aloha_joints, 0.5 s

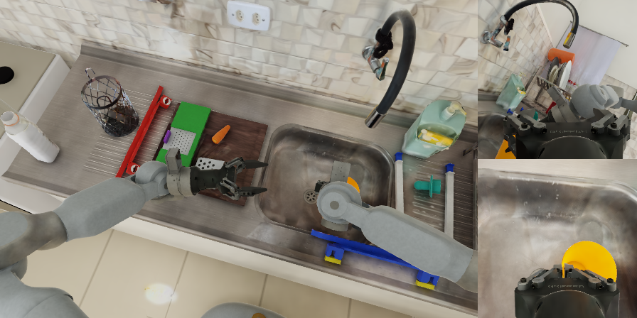R joints 15 63 -73 95 136 -13 72, 567 -84 94, 48 -10 -87, -1 -99 11, 4. L joints -1 -19 73 -93 -107 -13 60, 462 111 306, 25 -95 17, -86 -14 50, 97. Camera 173 102 1025, 40 11 -91, 27 -96 0
[-0.018, -0.332, 1.271, -1.617, -1.866, -0.219, 1.055, 0.95, 0.262, 1.104, -1.270, 1.666, 2.371, -0.229, 1.262, 0.04]

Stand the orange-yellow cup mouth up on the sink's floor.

[-0.018, -0.332, 1.271, -1.617, -1.866, -0.219, 1.055, 0.96, 0.263, 1.106, -1.270, 1.662, 2.375, -0.232, 1.261, 0.24]
